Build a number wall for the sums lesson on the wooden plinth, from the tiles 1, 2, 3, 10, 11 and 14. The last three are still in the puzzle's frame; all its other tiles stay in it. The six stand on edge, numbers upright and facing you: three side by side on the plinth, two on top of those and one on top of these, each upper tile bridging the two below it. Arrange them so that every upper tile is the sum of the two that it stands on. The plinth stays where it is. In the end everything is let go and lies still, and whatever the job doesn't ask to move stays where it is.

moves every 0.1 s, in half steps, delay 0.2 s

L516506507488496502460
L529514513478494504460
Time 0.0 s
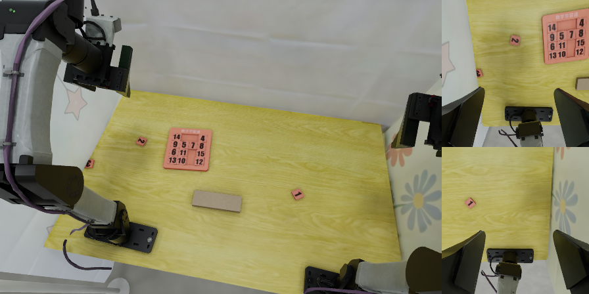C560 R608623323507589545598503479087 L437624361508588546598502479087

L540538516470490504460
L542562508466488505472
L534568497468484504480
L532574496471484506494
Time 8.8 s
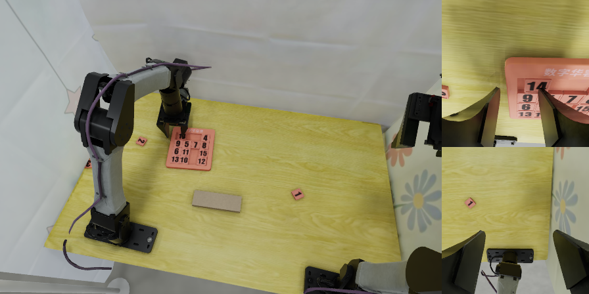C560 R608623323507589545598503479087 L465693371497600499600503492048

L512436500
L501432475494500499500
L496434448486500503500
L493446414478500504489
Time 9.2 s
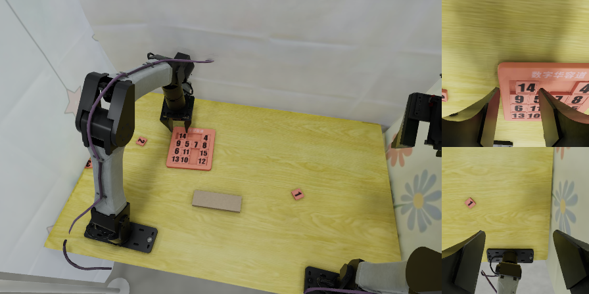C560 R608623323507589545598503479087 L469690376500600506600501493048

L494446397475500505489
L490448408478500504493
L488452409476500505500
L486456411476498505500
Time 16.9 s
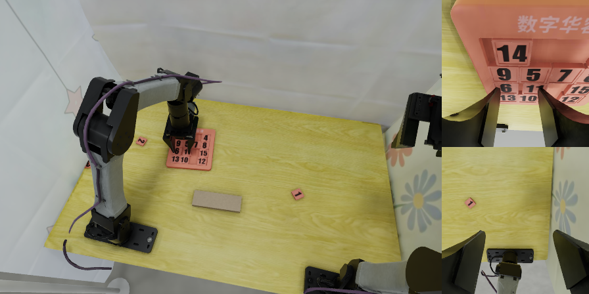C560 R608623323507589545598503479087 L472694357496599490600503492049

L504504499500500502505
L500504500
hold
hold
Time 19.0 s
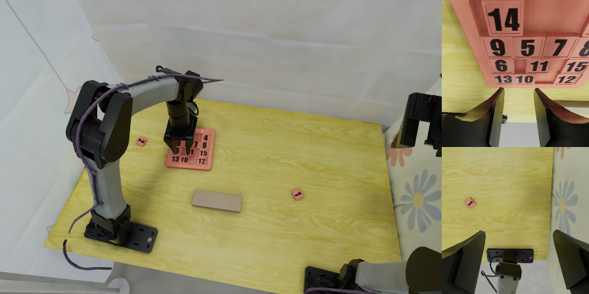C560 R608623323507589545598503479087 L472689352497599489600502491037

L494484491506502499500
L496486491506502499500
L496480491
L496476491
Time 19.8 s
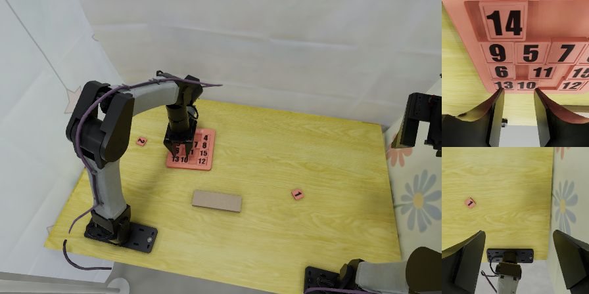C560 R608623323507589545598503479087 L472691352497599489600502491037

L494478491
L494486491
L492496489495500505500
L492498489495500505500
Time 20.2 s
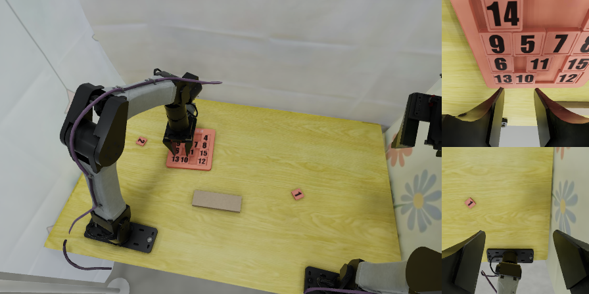C560 R608623323507589545598503479087 L472688352499600493600500490037

L495500493
hold
hold
hold
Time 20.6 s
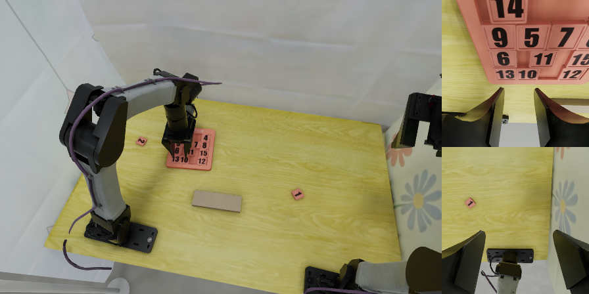C560 R608623323507589545598503479087 L471688350497600491599502490037

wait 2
L500510502
L498518502
L498518502500498500500
L498524502
L501528506
L502530510
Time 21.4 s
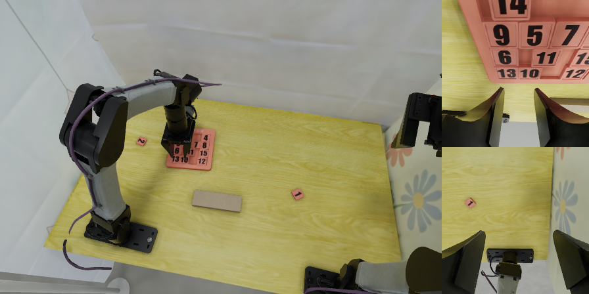C560 R608623323507589545598503479087 L471688349496599490599503490037

L505532513504496497500
L505532515505496497500
L505534513
L505534513
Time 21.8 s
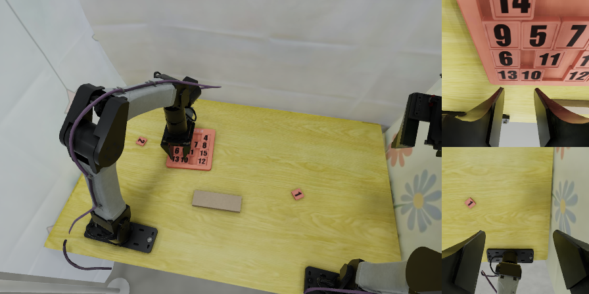C560 R608623323507589545598503479087 L470690348496599489599503490037

L505528515
L505526517
L505524515
L503522514
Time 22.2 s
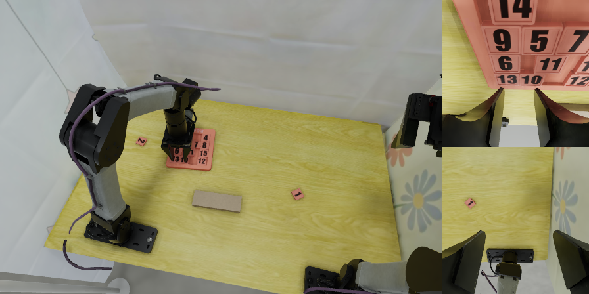C560 R608623323507589545598503479087 L470691348496599490600503491037

L503522514
L502522512
L502520510
L503512505
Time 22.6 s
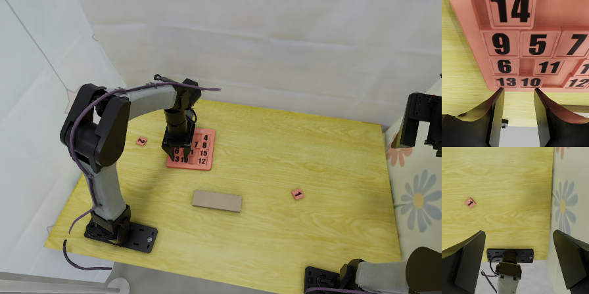C560 R608623323507589545598503479087 L471692349497599490600502491037

L503504505
L501504506
L501504506
L501504504
L500504502
L500504502
L500504502
L500504502
L500502502
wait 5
L502504502
L502506502
L504504501500500500507
L504504501500500500507
L504504501500500500513
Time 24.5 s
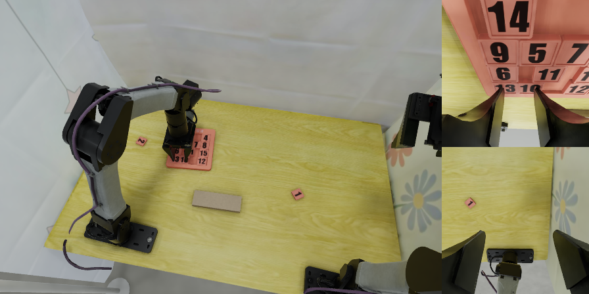C560 R608623323507589545598503479087 L471694349497599490600502491038

L507504503500502500509
L507504503500502500512
L504504501500502502508
L502504502500502502505
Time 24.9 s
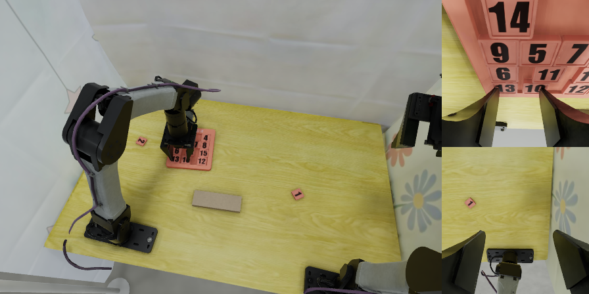C560 R608623323507589545598503479087 L471694349498599490600502492051

L498504502
L498504500501504504500
L498504500501504504500
L498504500501504504500
L498504502501504504500
L498486502501504504500
L498468500501504504500
L498450500501504504500
L499432504501506504500
L504424499501506504500
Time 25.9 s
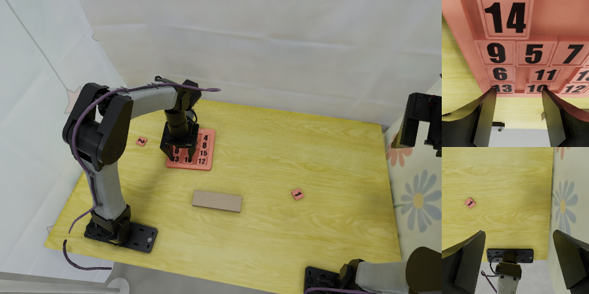C560 R608623323507589545598503479087 L472693350499600490600500493057

L504424487497504505500
L507438474483506507481
L513448471471506510481
L520456469463506509489
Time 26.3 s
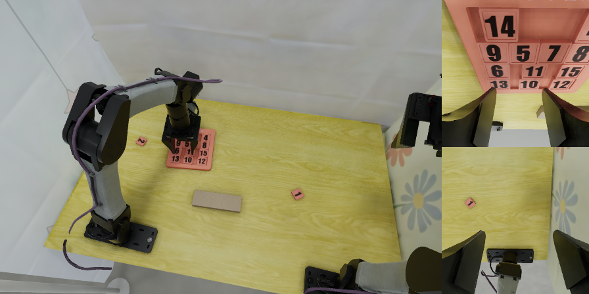C560 R608623323507589545598503479087 L474689354500600494600499493058

L521466461457506509500
L513476453463506507500
L507480452473506505500
L501482453478506504500
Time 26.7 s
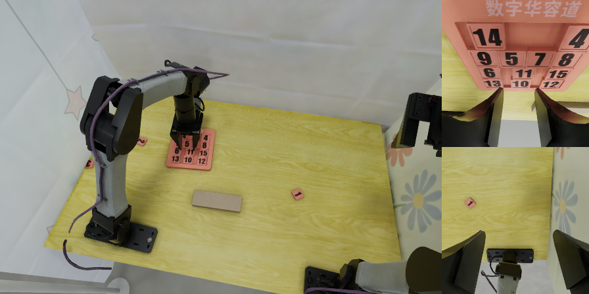C560 R608623323507589545598503479087 L477688357497599486600501493039

L500482457482504504500
L498486460484504503500
L498488460484504503500
L501490463486504503500
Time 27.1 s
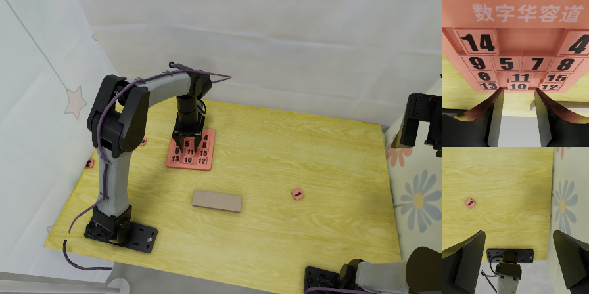C560 R608623323507589545598503479087 L478691355496598480600502492039

L502492469488504500500
L504494471490504500500
L505488473490504500500
L505484475490504500500
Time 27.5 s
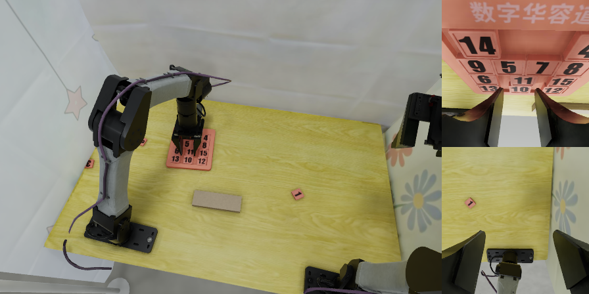C560 R608623323507589545598503479087 L477693354495597478600503492039

L505480475492504500500
L505480475492504500500
L505480475492504500500
L505478475492504500500
L504478477492504502500
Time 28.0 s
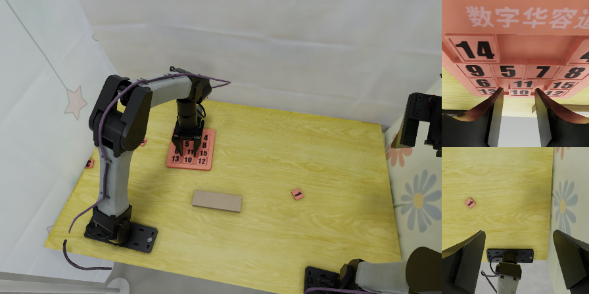C560 R608623323507589545598503479087 L477694354496597478600503492039

L498480480492502502500
L495480483492502502500
L494482489
L495484495
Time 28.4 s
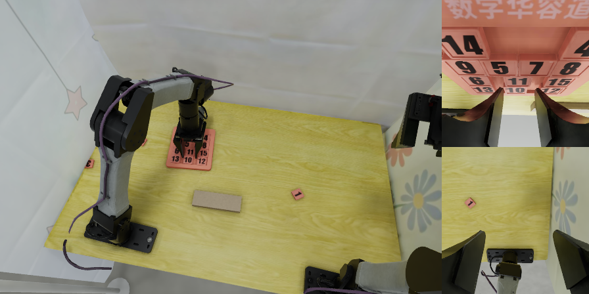C560 R608623323507589545598503479087 L479693352496597476600502490039

L498488500
L501490506
L502492508
L502494508
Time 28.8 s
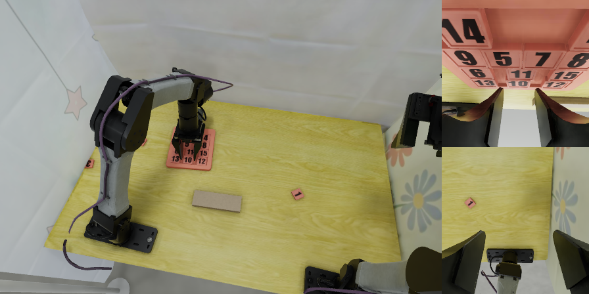C560 R608623323507589545598503479087 L478692350494596472599503490039

L501496506
L501496504
L501496504
L501496504
L500496502
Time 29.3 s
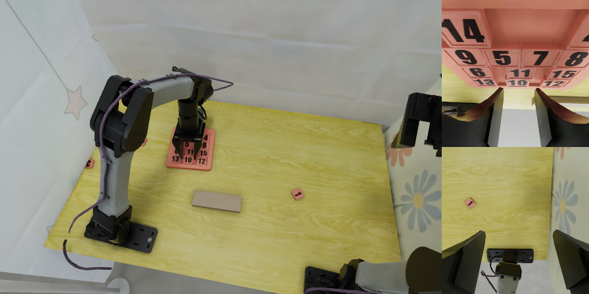C560 R608623323507589545598503479087 L478692350495596473599503490039

hold
hold
hold
hold
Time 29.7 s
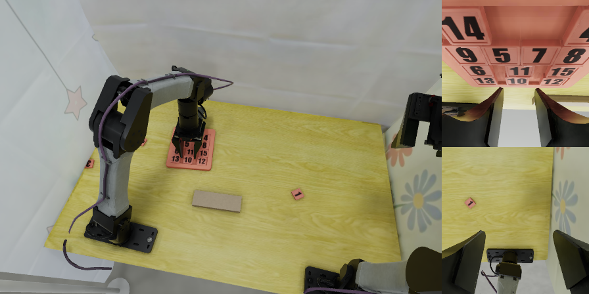C560 R608623323507589545598503479087 L478691350495596474599502490039

hold
L500508502500496502500
L498512502500494502500
L500516502500494502500
L500520502
L500522502
L500526502
L500528502
L500532502
L500532500
L500530500
L498528500
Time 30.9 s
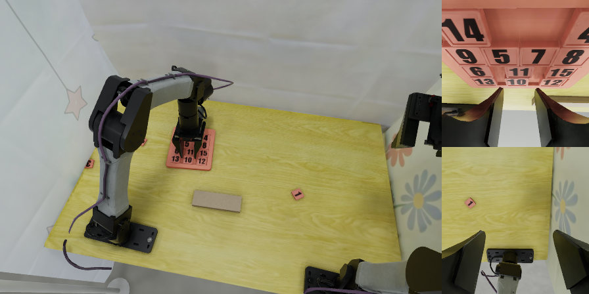C560 R608623323507589545598503479087 L478691351495597474599502490039

L498528500498494502500
L498526500498494502500
L498526498498494502500
L498524500
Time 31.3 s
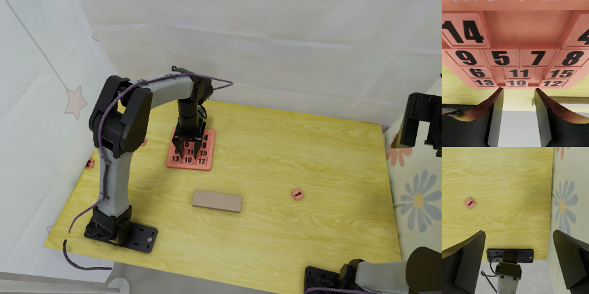C560 R608623323507589545598503479087 L478692351496597475599502490039

L500520500
L500516502
L498512498
L497506496
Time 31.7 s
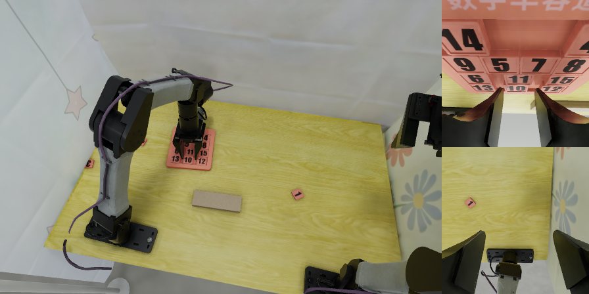C560 R608623323507589545598503479087 L478693351496597475600502492039

L498502498
hold
hold
hold
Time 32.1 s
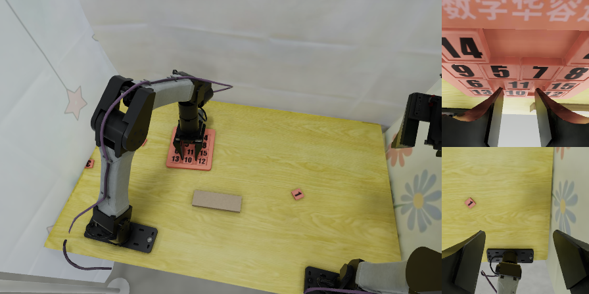C560 R608623323507589545598503479087 L478695351495596474600503492039

hold
hold
L500498500500500500481
L500498500500500500481
L500498500500500500489
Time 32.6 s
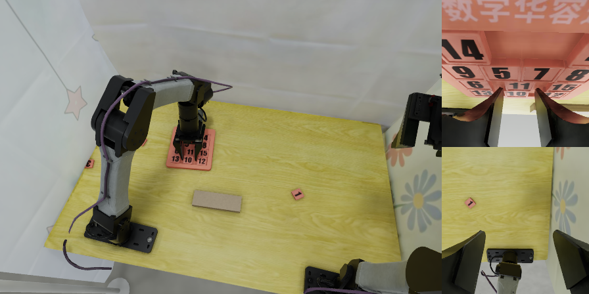C560 R608623323507589545598503479087 L478695351495596474600503493035

L500498500500500500493
L500498500500500500493
L500498500500500500493
L500492500
L500488500
L500480500
L500470500
L500460500
L498452498
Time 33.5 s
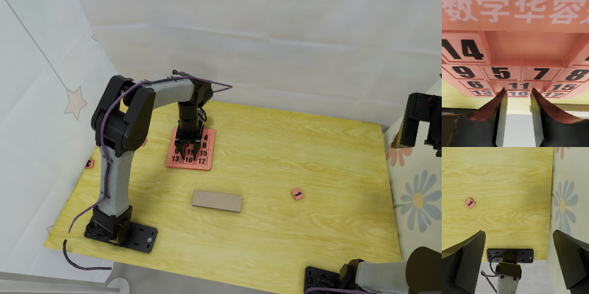C560 R608623323507589545598503479087 L478695351495596474600503493029

L508438488509502504490
L521424482522502508490
L535418469537502513490
L545416458548504517490
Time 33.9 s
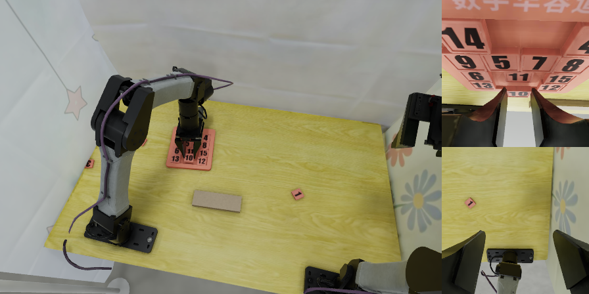C560 R608623323507589545598503479087 L479692351495597474600503493029

L543434449553500520490
L535452450555496520490
L528468456558492517490
L530470465566492511490
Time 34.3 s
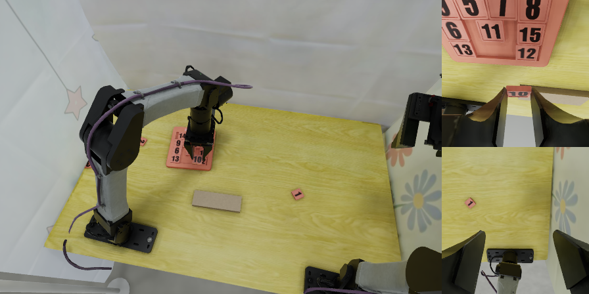C560 R608623323507589545598503479087 L487682345490599492599509490029

L529470472571490506490
L528470476573490500490
L523472481575490495490
L517474484574490491490
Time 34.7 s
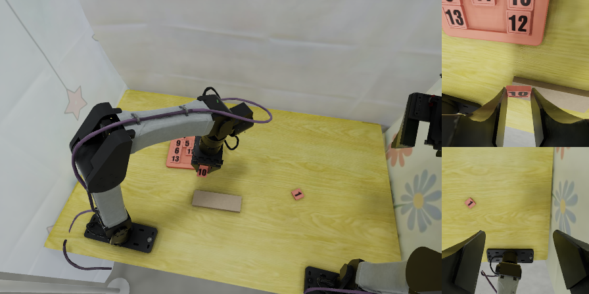C560 R608623323507589545598503479087 L491680332478596518597523493029

L514472489575492489490
L511472492575492485490
L508470498574496481490
L507466503573498479490
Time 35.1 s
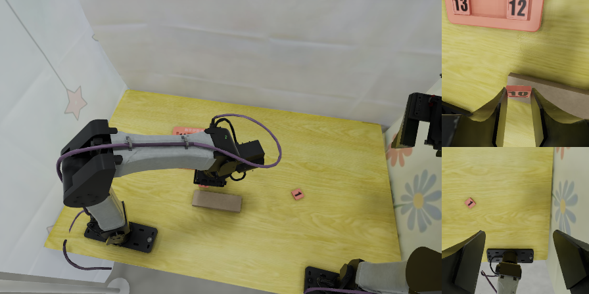C560 R608623323507589545598503479087 L493679325476586545596527500029

L505464507573502475490
L506462509572504473490
L504460509572508471490
L508458511569512470490
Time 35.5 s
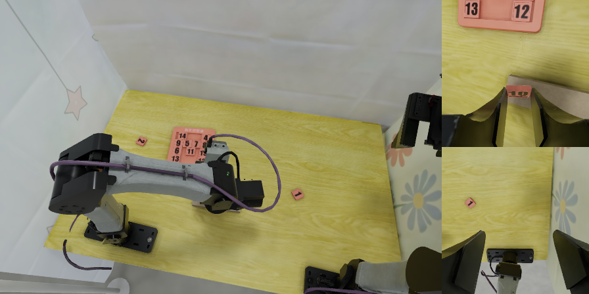C560 R608623323507589545598503479087 L492679321479570568597524505029

L508458511567518470490
L508460511566520471490
L511470512556520473490
L513476512544518477490
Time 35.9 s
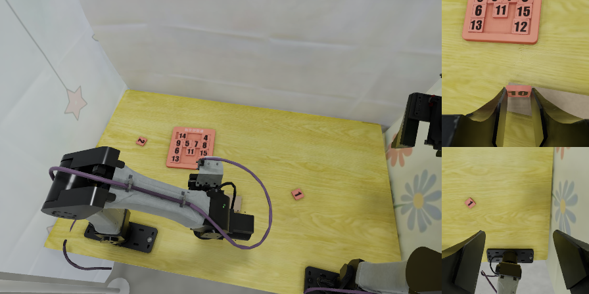C560 R608623323507589545598503479087 L491679319487553584599516504029

L514486509535516483490
L519492504529516484490
L518496500525516485490
L516496499524516485490
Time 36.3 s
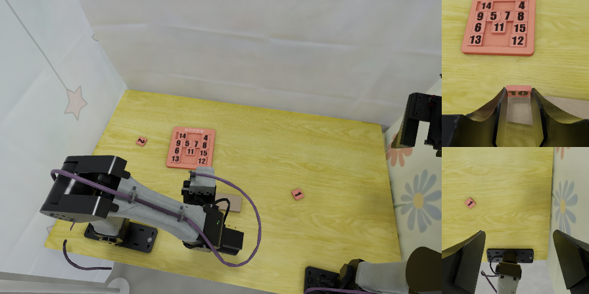C560 R608623323507589545598503479087 L490678320497535593600509500029

L516490499520514488490
L516486501516512491490
L516484501513510491490
L515484501513508491490
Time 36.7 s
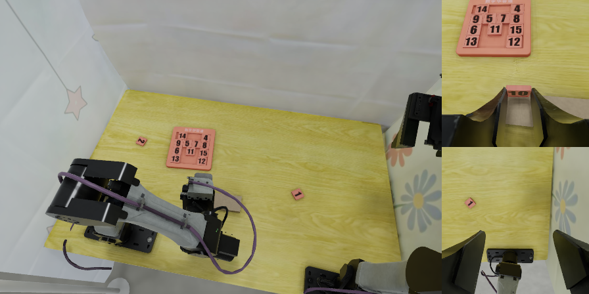C560 R608623323507589545598503479087 L490680319501530595600506497029

L513484502511508494490
L513484502511508494490
L510486500509508496490
L506490501507506496490
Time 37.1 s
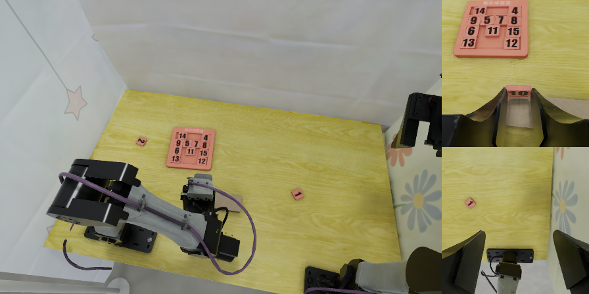C560 R608623323507589545598503479087 L491680320502529596600504497029

L504492501504504497490
L502494502
L502496500
hold
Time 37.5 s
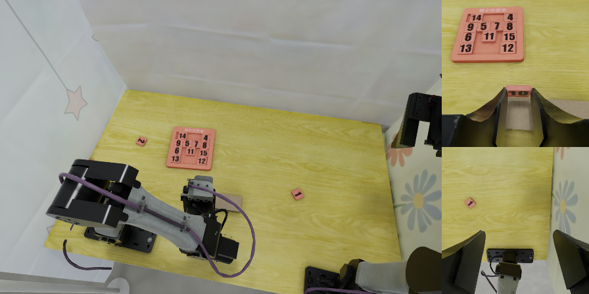C560 R608623323507589545598503479087 L492678320506524597600503493029

hold
hold
hold
hold
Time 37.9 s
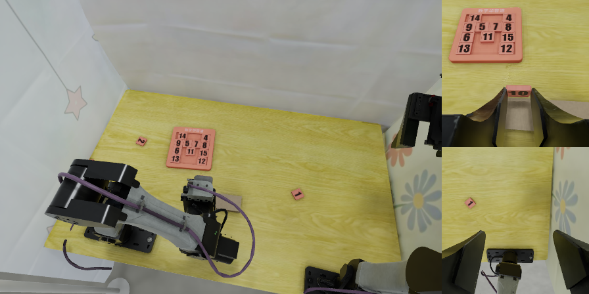C560 R608623323507589545598503479087 L493678320506524597600502493029

hold
hold
L499508496
L498514492498502500490
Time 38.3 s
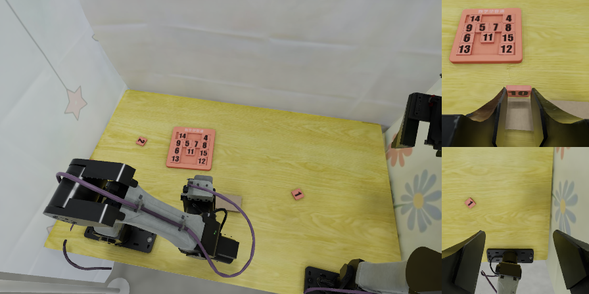C560 R608623323507589545598503479087 L492678320506524597600502493029

L498522490
L498528488496502499490
L500530490
L502532489
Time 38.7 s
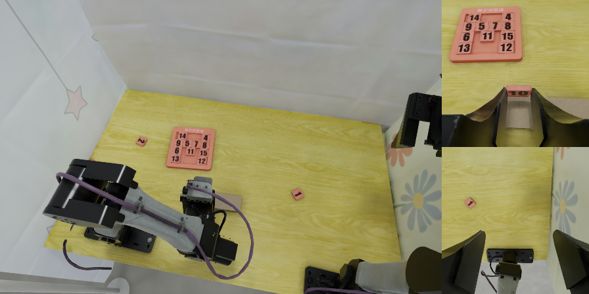C560 R608623323507589545598503479087 L492678319508524597600502491029

L500532492494498501490
L498536492
L499536494
L497534495
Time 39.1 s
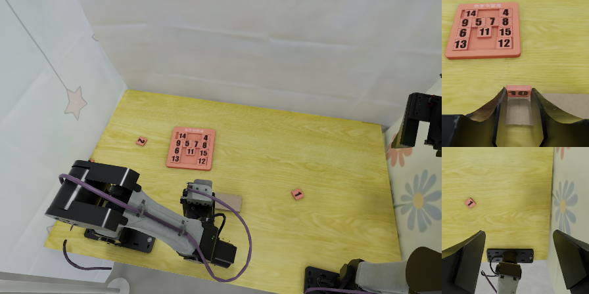C560 R608623323507589545598503479087 L493680318509525596599501490029

L497532496
L497526496
L497522496
L497520496
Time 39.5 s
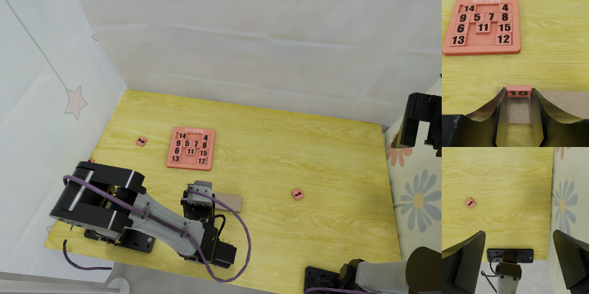C560 R608623323507589545598503479087 L493683318509526596600501490029

L497520496
L495520497
L495518497
L497514496
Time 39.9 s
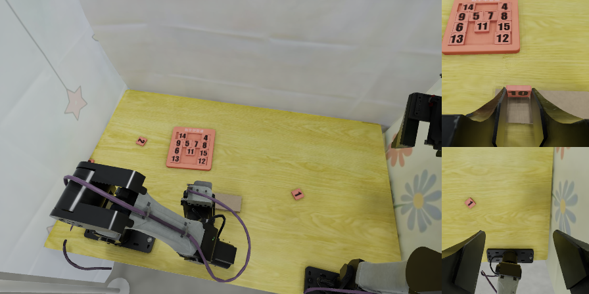C560 R608623323507589545598503479087 L493683318509526596600501490029

L500508498
L500504498
hold
hold
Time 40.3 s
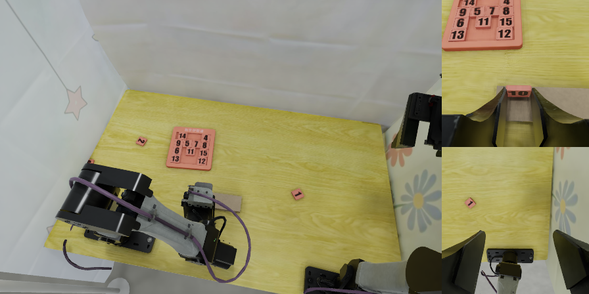C560 R608623323507589545598503479087 L492685317508527596600503491029

hold
hold
L500498500500502500521
L500498500500502500521
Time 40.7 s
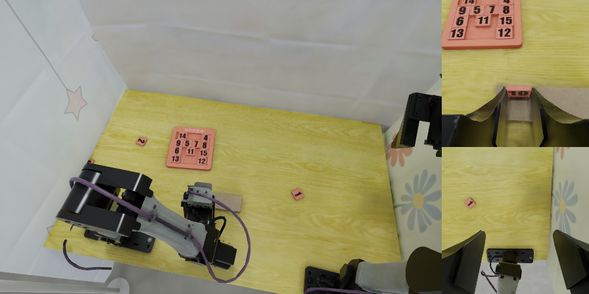C560 R608623323507589545598503479087 L492686317508527596600502491029

L500498500500502500515
hold
hold
hold
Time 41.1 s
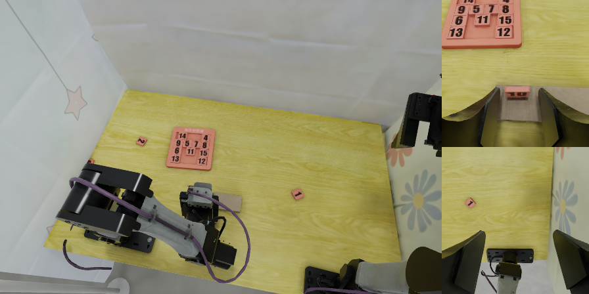C560 R608623323507589545598503479087 L492686317508527596600501491048

L504490499499500496500
L506482499498500490500
L508476498497500486500
L510470498497500484500
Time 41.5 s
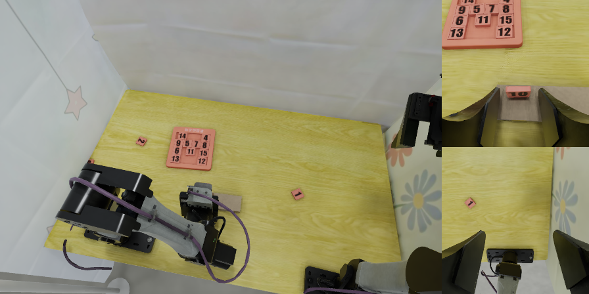C560 R608623323507589545598503479087 L492686317508527596600502491048

L510470498497500484500
L508470498497500484500
L508470500497500484500
L508468500496500482500
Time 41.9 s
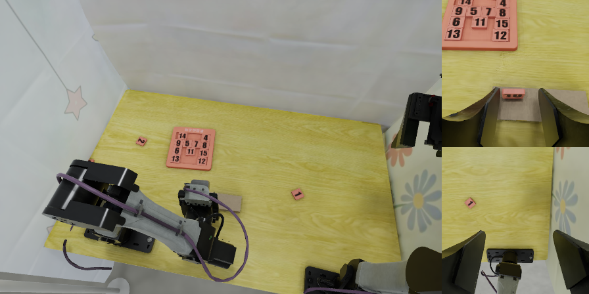C560 R608623323507589545598503479087 L493682317510528595599493491048

L510456500490502490500
L512444500483502497500
L509446502476506515500
L507454505473508530500
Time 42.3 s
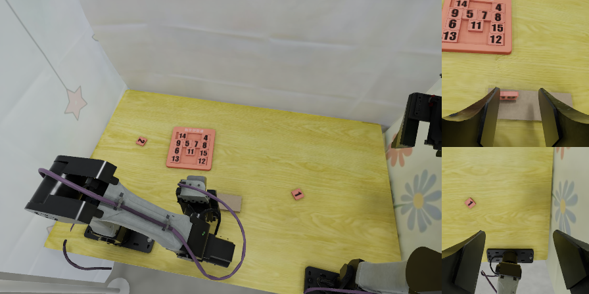C560 R608623323507589545598503479087 L494676316514531594599486490048

L498470511472512544506
L494480511473516550506
L489486515474520552500
L487484515473522550500
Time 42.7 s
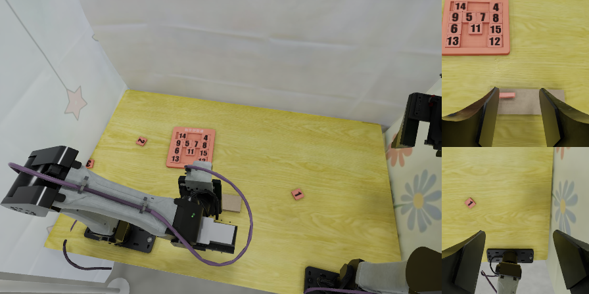C560 R608623323507589545598503479087 L495670317513543589599496488052

L485484517473526548500
L485482519475528546500
L484482522474530544500
L486482523474532544500
